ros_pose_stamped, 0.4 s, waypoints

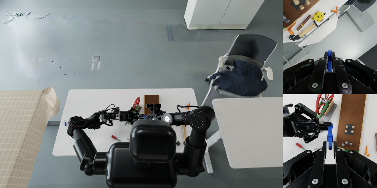R 303 -34 272, 40 20 -90, 13 -98 -16, 17. L 364 -6 201, 12 -98 -17, 78 -1 63, 10. Camera -134 13 1267, 54 -1 -84, 1 -100 2
right_pose: {position: {x: 0.3026, y: -0.0335, z: 0.2725}, orientation: {x: -0.972, y: -0.044, z: -0.209, w: 0.094}}
right_gripper: {position: 0.0172}
left_pose: {position: {x: 0.3640, y: -0.0055, z: 0.2011}, orientation: {x: 0.671, y: 0.366, z: -0.236, w: 0.600}}
left_gripper: {position: 0.0103}

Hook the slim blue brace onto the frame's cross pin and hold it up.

right_pose: {position: {x: 0.3076, y: -0.0322, z: 0.2618}, orientation: {x: -0.972, y: -0.043, z: -0.209, w: 0.093}}
right_gripper: {position: 0.0166}
left_pose: {position: {x: 0.3640, y: -0.0058, z: 0.2009}, orientation: {x: 0.671, y: 0.366, z: -0.237, w: 0.599}}
left_gripper: {position: 0.0000}
